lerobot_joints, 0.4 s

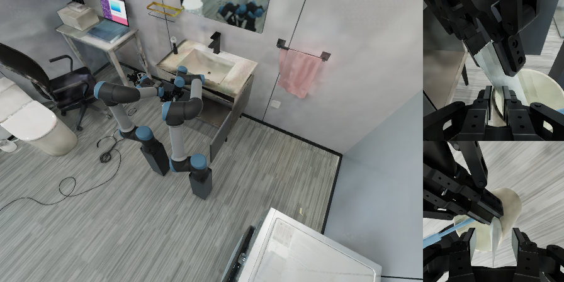R joints -149 -66 78 -89 -69 -25, 401 245 410, -38 19 -91, 72 -56 -42, 40. L joints -166 -88 126 -116 -145 106, 394 280 376, 7 -82 -56, -100 -9 0, 11. Camera -499 -637 1674, 46 26 -85, 49 -87 0
{"right_j1.pos": -149.3, "right_j2.pos": -65.7, "right_j3.pos": 78.4, "right_j4.pos": -88.6, "right_j5.pos": -69.3, "right_j6.pos": -25.0, "right_grip.pos": 47, "left_j1.pos": -166.0, "left_j2.pos": -87.5, "left_j3.pos": 126.3, "left_j4.pos": -115.6, "left_j5.pos": -144.7, "left_j6.pos": 106.0, "left_grip.pos": 13}

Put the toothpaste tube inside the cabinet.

{"right_j1.pos": -149.3, "right_j2.pos": -65.7, "right_j3.pos": 78.4, "right_j4.pos": -88.5, "right_j5.pos": -69.3, "right_j6.pos": -25.1, "right_grip.pos": 0, "left_j1.pos": -166.0, "left_j2.pos": -87.5, "left_j3.pos": 126.3, "left_j4.pos": -115.6, "left_j5.pos": -144.7, "left_j6.pos": 106.0, "left_grip.pos": 1}
